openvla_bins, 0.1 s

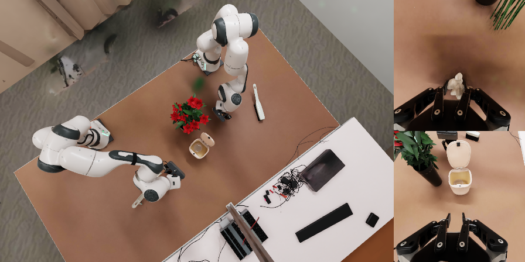R -130 241 1226, 25 -18 95, 72 70 -6, 37. L 190 -129 1487, -13 18 97, -61 -79 6, 46. Camera 1472, 0 -14 -99

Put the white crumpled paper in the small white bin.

128 128 128 128 128 128 104 128 128 128 128 128 128 20
